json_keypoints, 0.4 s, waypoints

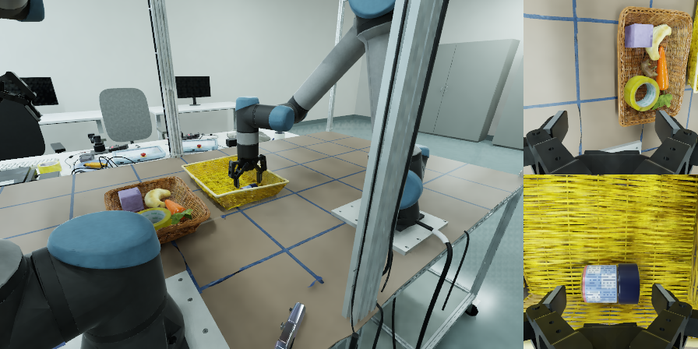R 375 -68 64, 0 0 -100, 0 -100 0, 85. L 406 501 327, 0 -36 -93, 1 -93 36, 85. Camera -343 355 440, 77 -52 -38, -56 -83 0
{"right": {"points": [374.6, -67.9, 184.1, 375.4, -15.3, 64.2, 374.9, -120.0, 64.0]}, "left": {"points": [406.1, 544.7, 438.5, 407.1, 452.3, 345.8, 405.6, 549.8, 307.7]}}

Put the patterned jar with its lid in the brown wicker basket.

{"right": {"points": [374.7, -67.0, 156.3, 375.4, -15.3, 36.0, 373.9, -120.0, 36.6]}, "left": {"points": [406.1, 544.7, 438.4, 407.1, 452.1, 345.7, 405.5, 549.8, 307.5]}}
